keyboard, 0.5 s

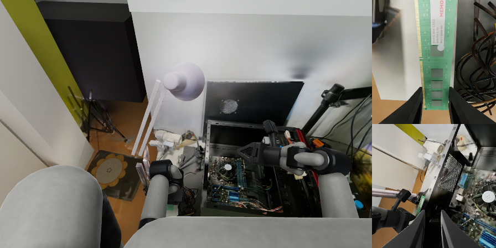R 191 526 370, -66 54 52, 73 63 26, 18. L -67 737 281, 1 100 -2, 100 -1 -4, 29. Base. Camera 803, 0 72 69, 100 0 0

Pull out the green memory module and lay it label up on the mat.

R> d1 w1 z2 L> a1 f21 w8 x14
